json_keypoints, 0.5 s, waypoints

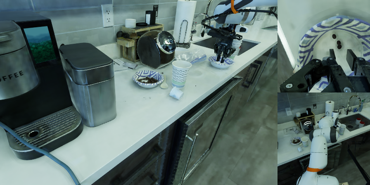R 686 -319 39, -3 0 -100, 100 -1 -3, 28. Camera 91 566 404, 74 -40 -55, -46 -89 2
{"arm": {"points": [689.4, -318.9, 158.8, 662.2, -318.3, 39.5, 710.0, -318.8, 38.2]}}

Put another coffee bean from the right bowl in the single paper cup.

{"arm": {"points": [689.9, -319.2, 129.7, 665.4, -319.5, 9.8, 713.3, -319.9, 9.6]}}
